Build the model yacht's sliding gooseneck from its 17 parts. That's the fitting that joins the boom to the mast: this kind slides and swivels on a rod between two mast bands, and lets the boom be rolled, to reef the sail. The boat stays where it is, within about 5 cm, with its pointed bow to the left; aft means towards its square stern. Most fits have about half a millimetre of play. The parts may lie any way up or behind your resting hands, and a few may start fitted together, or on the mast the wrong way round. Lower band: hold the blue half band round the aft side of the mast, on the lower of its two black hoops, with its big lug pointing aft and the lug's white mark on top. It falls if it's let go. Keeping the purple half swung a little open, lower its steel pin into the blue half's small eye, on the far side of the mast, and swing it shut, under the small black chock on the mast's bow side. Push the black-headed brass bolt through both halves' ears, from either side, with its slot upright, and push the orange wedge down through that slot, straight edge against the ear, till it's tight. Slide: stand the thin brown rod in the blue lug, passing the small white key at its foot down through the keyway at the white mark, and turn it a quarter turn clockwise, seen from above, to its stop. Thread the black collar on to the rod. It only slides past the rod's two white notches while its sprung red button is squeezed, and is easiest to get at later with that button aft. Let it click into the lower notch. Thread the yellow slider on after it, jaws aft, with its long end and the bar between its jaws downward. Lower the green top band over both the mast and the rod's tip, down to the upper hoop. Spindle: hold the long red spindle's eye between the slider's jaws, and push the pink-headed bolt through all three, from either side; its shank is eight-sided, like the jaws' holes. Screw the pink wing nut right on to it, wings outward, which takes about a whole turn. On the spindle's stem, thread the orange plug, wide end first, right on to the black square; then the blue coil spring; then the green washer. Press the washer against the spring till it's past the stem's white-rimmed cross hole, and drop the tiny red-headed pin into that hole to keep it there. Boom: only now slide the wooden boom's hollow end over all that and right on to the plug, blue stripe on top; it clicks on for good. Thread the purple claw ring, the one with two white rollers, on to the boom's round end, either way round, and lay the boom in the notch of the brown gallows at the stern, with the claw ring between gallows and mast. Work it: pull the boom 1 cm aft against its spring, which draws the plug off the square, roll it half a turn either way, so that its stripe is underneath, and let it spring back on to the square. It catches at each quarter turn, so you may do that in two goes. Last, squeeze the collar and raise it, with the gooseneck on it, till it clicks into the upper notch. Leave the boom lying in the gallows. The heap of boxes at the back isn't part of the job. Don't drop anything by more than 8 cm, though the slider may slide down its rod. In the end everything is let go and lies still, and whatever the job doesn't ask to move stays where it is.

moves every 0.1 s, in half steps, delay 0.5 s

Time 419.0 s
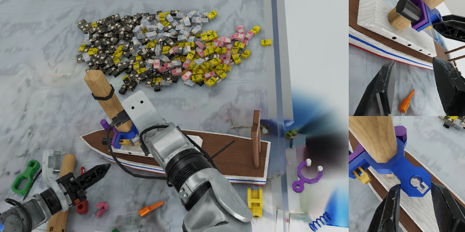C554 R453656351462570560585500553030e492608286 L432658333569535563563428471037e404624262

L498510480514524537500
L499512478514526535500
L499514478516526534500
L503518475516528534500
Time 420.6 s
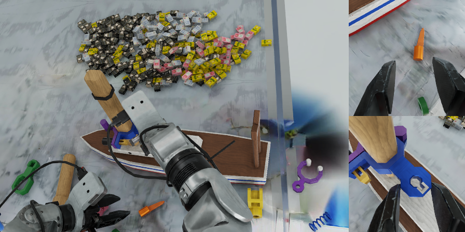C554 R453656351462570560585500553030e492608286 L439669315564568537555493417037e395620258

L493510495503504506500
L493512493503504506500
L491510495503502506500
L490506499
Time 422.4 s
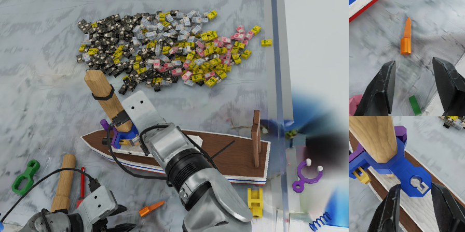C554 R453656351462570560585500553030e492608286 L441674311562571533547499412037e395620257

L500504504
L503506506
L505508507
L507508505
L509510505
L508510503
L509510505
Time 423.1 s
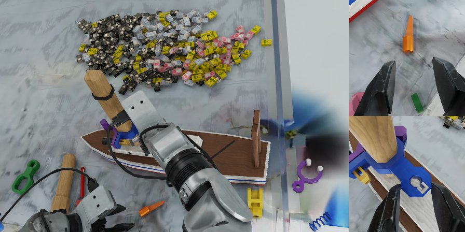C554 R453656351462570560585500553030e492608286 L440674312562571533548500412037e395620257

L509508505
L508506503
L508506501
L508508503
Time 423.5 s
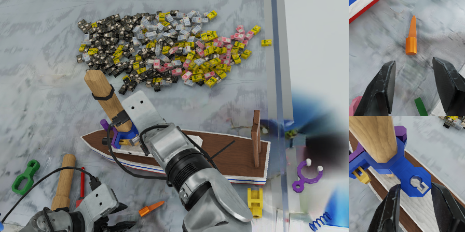C554 R453656351462570560585500553030e492608286 L441675313561571534548500412037e396621259

L511508505
L511510505
L510510503500502500500
L508508501
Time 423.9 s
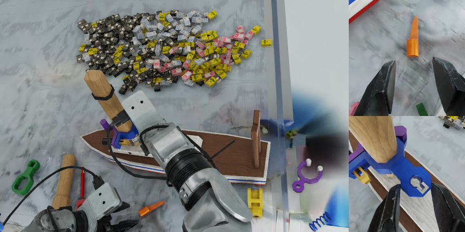C554 R453656351462570560585500553030e492608286 L442676314561571534548500412037e397621260

L510508501
L510508503
L513508505
L510508503
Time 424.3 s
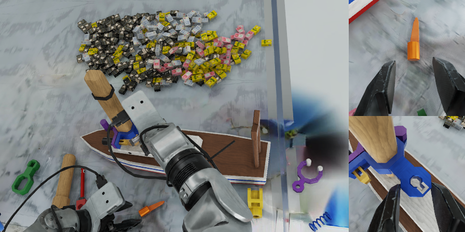C554 R453656351462570560585500553030e492608286 L443678315561571534548500412037e398622261

L510506501
L510508501
L510508503
L513508505
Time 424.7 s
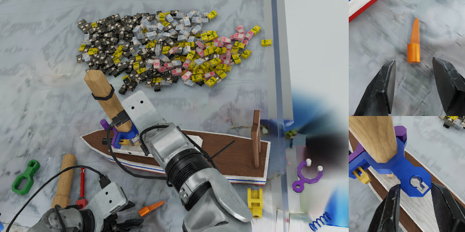C554 R453656351462570560585500553030e492608286 L444679315561572534548501412037e399622262

L510508503
L510508503
L508506501
L506502499
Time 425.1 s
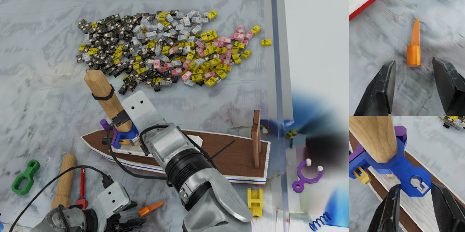C554 R453656351462570560585500553030e492608286 L445680316561572534548501412037e400623263

L506500499
L506500499
L506500499
L506500499
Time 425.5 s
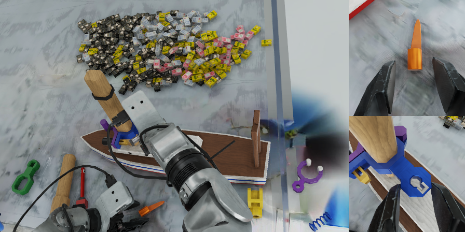C554 R453656351462570560585500553030e492608286 L446681316561572534548501412037e401623264

L506500499
L506500499
L506500499
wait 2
L500500500500502498463
L500500500500500498463
L500498500500500500476
L498498500500500500486
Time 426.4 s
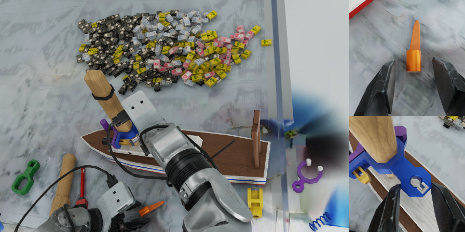C554 R453656351462570560585500553030e492608286 L446682316561572533547500412037e401623264

L500498500500500500486
L500500500500500500486
hold
hold
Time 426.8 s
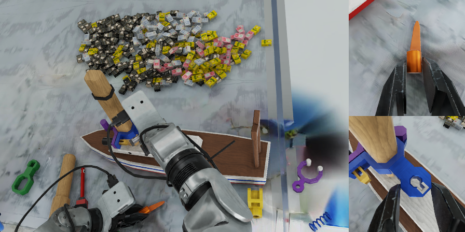C554 R453656351462570560585500553030e492608286 L446682316562571533547501412014e401623265

hold
hold
R498500500500500500514
R498498500500500500514
R500498500500500500513
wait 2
R496500498
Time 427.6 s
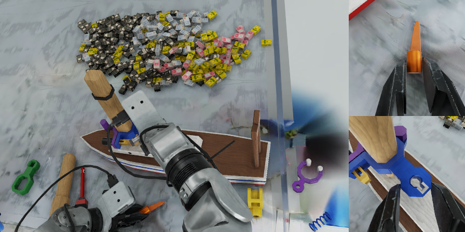C554 R453656351462570560585500553030e492608286 L446682316562571533547501412015e401623265

R496500498
hold
R507486487 L498478500
R515472476 L498454502502502502490
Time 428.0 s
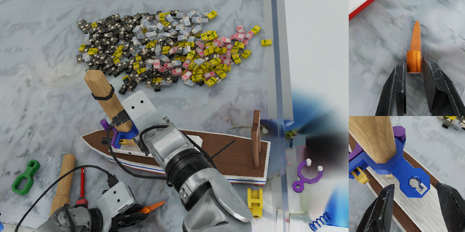C554 R453655351463570561585500553043e492609286 L446682316562571533547501412015e401623264

R515464470504494504500 L499440508513514505490
R515466474507490507500 L500440516523524507490
R512476484516482514500 L498446516527532511490
R509484489520478520500 L504448516527534511490
R505488495525474523500 L504448518530534513490
R504486500527474525500 L504450516530534513490
R508494503527474523500 L502452516530534513490
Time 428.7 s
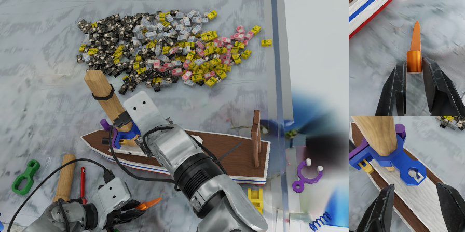C554 R456652348462569561584499554043e497610283 L446675317562571533543505410015e398622264

R512498503525476523500 L504452518530534513490
R513500505525476521500 L502454518530534515490
R515502504525478521500 L502456518528534517490
R513500505518486514500 L500460518528534517490
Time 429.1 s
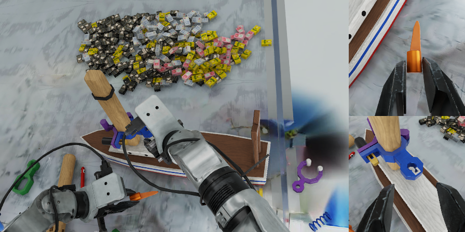C554 R458649346447557562577502564043e503611278 L445667320563571532523522405015e393619266

R510500503511494507500 L500460518528532517490
R508500499 L498462518528532517490
L500462518528532519490
L498464520528532519490
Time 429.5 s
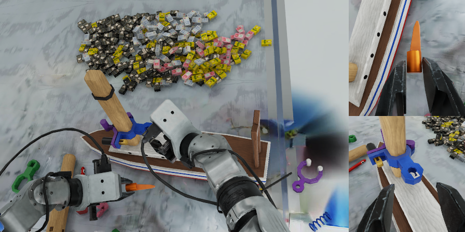C554 R459649346431540560566502575043e503612278 L445660322563571530501538408015e390616270

L498466520529530521490
L496468521529530521490
L496470521529528523490
L497472523529528523490
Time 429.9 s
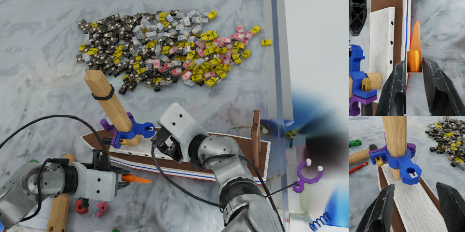C554 R460649347426533559563500578043e501612279 L445654325562573529479551417015e387613275

L497472523529528523490
L495472525529528525490
L493474525527526525490
L495476525529524527490
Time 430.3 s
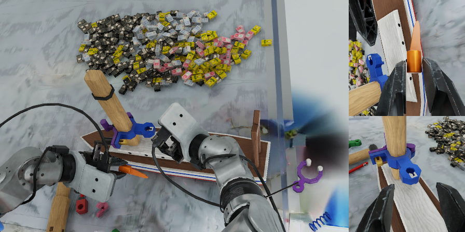C554 R460649347426533559563500578043e501612279 L445649328558576529457559431015e386609280

L493476525529524527490
L493478527529524527490
L493478527530522529490
L493480527530520529490
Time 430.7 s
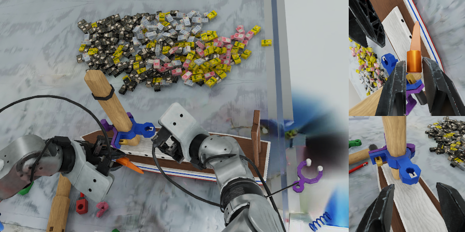C554 R460649347426533559563500578043e501612279 L445645330552579531438561450015e385606284

L491480529532520529490
L493480529532520529490
L491482529532518530490
L491482529532518530490
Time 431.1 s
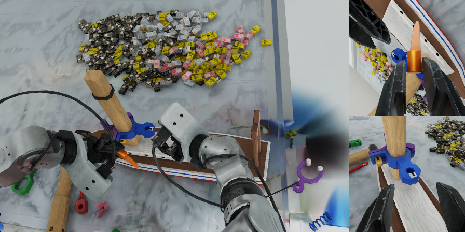C554 R460649347426533559563500578043e501612279 L445643333545582536422556471015e386603288

L495482529534518528490
L496484531534516528490
L496484531534516528490
L496484531532512529490
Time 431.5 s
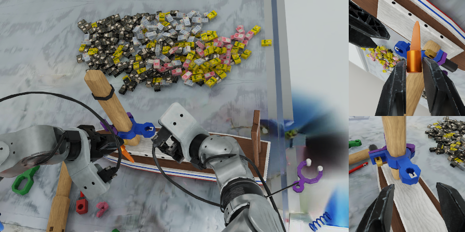C554 R460649347426533559563500578043e501612279 L444641336536583543410544491015e387601292

L495486529529510525490
L497486525526508519490
L495486525524506519490
L497484525524506517490
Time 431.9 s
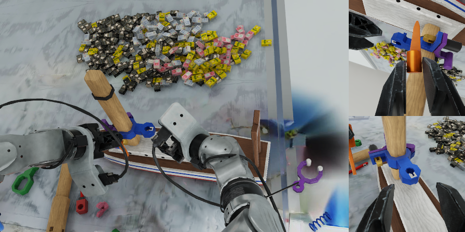C554 R460649347426533559563500578043e501612279 L443640339527580553404527508015e389600294

L499484526524506517490
L497486523520504512490
L498484518513502507490
L496484517508498501490
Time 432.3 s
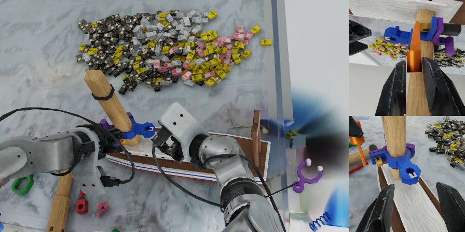C554 R460649347426533559563500578043e501612279 L443641342520576562402510518015e390600295

L498486516506498499490
L498484516506496499490
L498486516506496499490
L498486514506496497490
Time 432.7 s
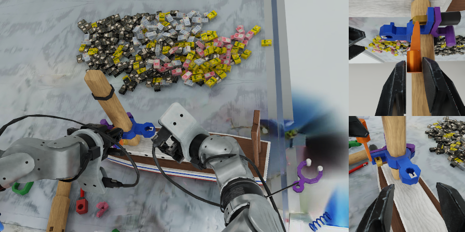C554 R460649347426533559563500578043e501612279 L443640343516571568403499524015e392600296

L498486514506496497490
L498484514506496497490
L496484515506496497490
L498484514506498497490
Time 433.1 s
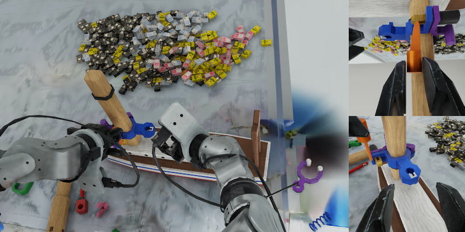C554 R460649347426533559563500578043e501612279 L443640343516571569403498524015e392600296

L498484514506498497490
L498486514506496497490
L498486514506496497490
L498484514506496497490
L498486514506496497490
L500486514506496497490
L500484514506498497490
L497486512
L498486514504496498490
L498486514504496498490
L497486512504496498490
L498486514506496497490
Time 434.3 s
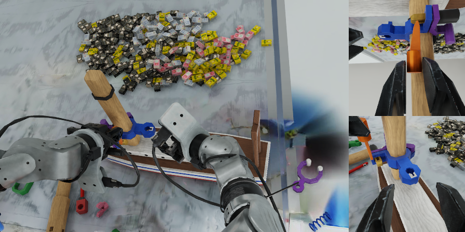C554 R460649347426533559563500578043e501612279 L443640344516571569403498524015e392600296

L498484514506496497490
L498486514506496497490
L497486512504496498490
L496482517504496498490
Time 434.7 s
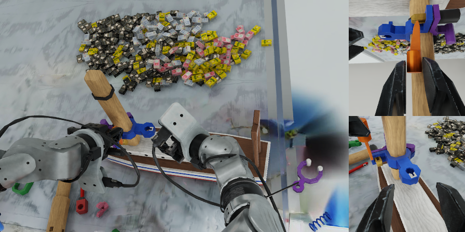C554 R460649347426533559563500578043e501612279 L443640344516571569403498524015e392600296

L496480519
L495476523506498497490
L493476525506496497490
L495478523506496497490
L496480519504496498490
L498482516504496498490
L498482516504496496490
L496484517505496495490
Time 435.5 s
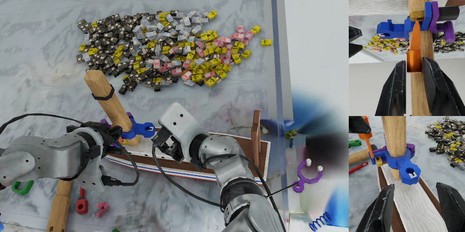C554 R460649347426533559563500578043e501612279 L442640344515570569403497525015e392600297

L498484516505496495490
L496484517506496497490
L496484515506496497490
L498484514506496497490
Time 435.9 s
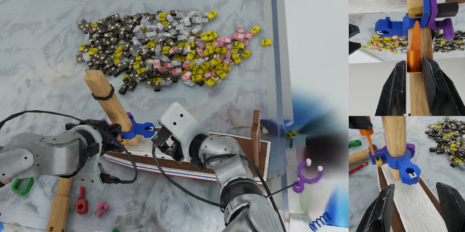C554 R460649347426533559563500578043e501612279 L442639345515571569403497525015e392599297

L498482516506496497490
L498484516506496497490
L498484514506496497490
L498484514506496497490
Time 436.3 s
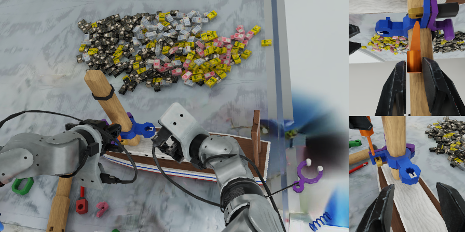C554 R460649347426533559563500578043e501612279 L442639345516571569403497525015e392599297

L498482516506496497490
L498482516506496497490
L498484514506496497490
L498484514505496495490
L500484514505496495490
L500482514506496497490
L498482516506496497490
L500482516506496497490
L500482516505496495490
L500482516505496495490
L498482516506496497490
L498482516506496497490
L498482516506496497490
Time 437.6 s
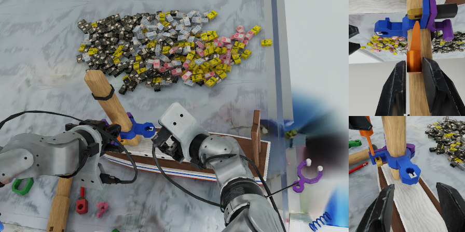C554 R460649347426533559563500578043e501612279 L442639345515571569403497524015e392599297

L498482516506496497490
L498486518
L496488521504498498490
L495492523
L495492523504498502490
L494492521
L496490519
L496486517
L496484517
L498484516
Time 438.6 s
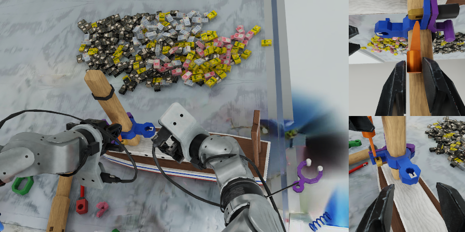C554 R460649347426533559563500578043e501612279 L442640346516571568403497525015e392599297

L498484516506498497490
L498484516506498497490
L498484516506498497490
L496484517506496497490
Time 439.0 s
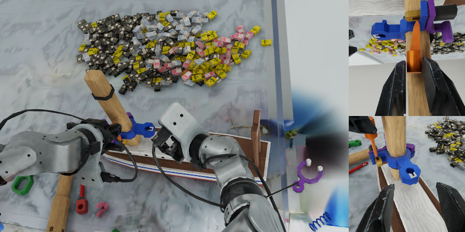C554 R460649347426533559563500578043e501612279 L442641346514572568403496525015e392599297

L494484517506496499490
L494484517506496499490
L496484517506496499490
L496484517506496497490
L496484517506496497490
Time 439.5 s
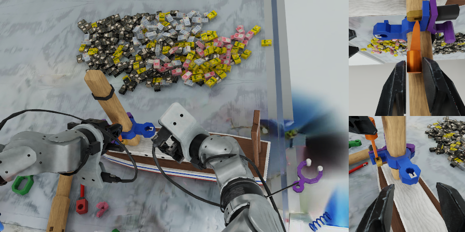C554 R460649347426533559563500578043e501612279 L442641346516572568403497526015e392599297

L496484517506496497490
L496484517506496499490
L494484517506496499490
L496486515504496498490
L497486512
L497486512
L497488512
L497488512
L497488512
L499488510
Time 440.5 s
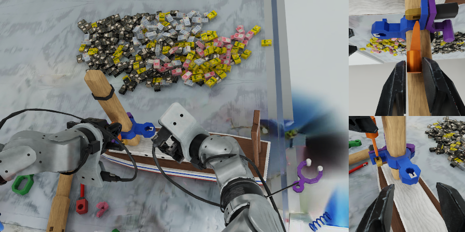C554 R460649347426533559563500578043e501612279 L442640346515571569403496525015e392599297

L499488510
L499490508
L499492506
L499492506
L500494504
L500498500
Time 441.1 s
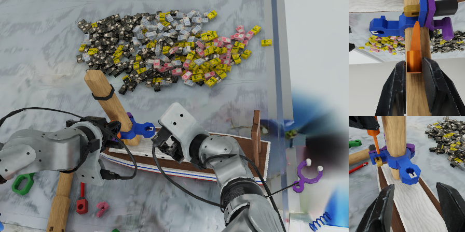C554 R460649347426533559563500578043e501612279 L441640347515571569403496524015e392599297

L502500498504500500490
L504502496
hold
L504498500
L502496502
L502496502
L502496502
L502496502
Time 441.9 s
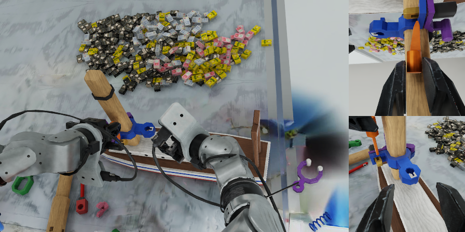C554 R460649347426533559563500578043e501612279 L441641347515570570403496524015e392600297

L502496502
L502496502
L502496502
L502496502
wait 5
L500502500
L500506498500498502490
L500506498
L498506496
L496508496
L498508496
L498506496
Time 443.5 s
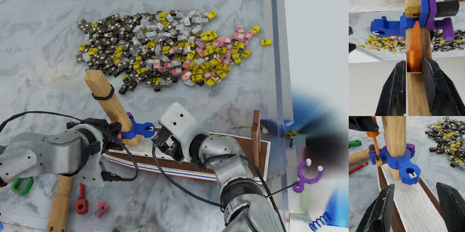C554 R460649347426533559563500578043e501612279 L442640347515569570403496524015e392600297

L498506496
L496506496
L496508496
L498506496
